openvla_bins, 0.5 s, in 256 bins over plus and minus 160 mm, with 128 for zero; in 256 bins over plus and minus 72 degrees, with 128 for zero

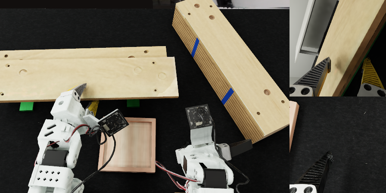R 108 101 537, -2 -9 100, 98 -20 0, 110. L -117 -4 502, 6 -69 73, 34 70 63, 38. Camera 573, 3 -43 -90

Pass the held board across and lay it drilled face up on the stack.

128 128 128 128 128 128 255 127 130 128 139 129 128 41
